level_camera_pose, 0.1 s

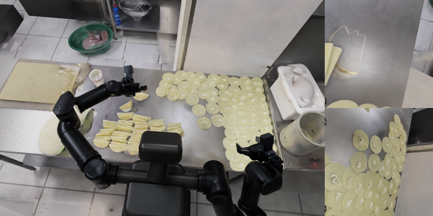R 442 980 333, -26 58 77, 95 1 31, 107. L -140 1085 702, 15 87 47, 98 -19 3, 107. Camera 1148, 2 88 47, 100 -2 0
R611745333474558577595501531107 L465771425515587547598481503107

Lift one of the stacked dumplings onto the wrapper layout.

L468774424515589543598481506107
